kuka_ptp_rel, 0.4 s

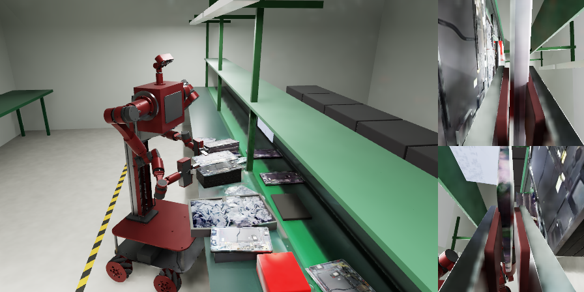R joints 99 -123 -30 -96 54 126 -22, 304 -134 140, 31 95 2, 4 1 -100, 8. L joints -44 -101 137 -126 -37 12 -12, 294 36 142, 76 -65 2, -4 -2 100, 8. Camera 1030 -1740 911, -32 88 -34, 94 34 0

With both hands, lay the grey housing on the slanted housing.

R: PTP_REL {A1 -0.44, A2 0.81, A3 0.35, A4 3.60, A5 -0.39, A6 -1.16, A7 -2.57}
R: GRIP(0.0)
L: PTP_REL {A1 -1.20, A2 1.50, A3 -0.85, A4 1.92, A5 -4.35, A6 -1.97, A7 3.20}
L: GRIP(0.0)
